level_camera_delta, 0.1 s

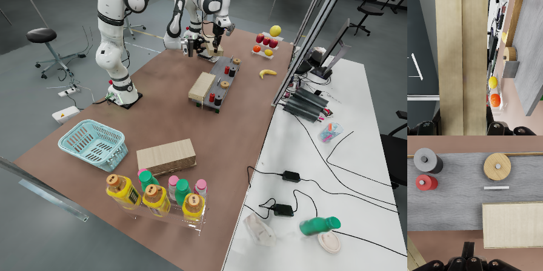R 126 582 1166, -1 100 0, -36 0 -93, 0. L 81 660 1407, 98 5 18, -5 100 -3, 45. Camera 874, 6 81 59, 100 -7 0

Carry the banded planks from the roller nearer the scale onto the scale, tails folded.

R500500500500500500500 L488508535499474502460
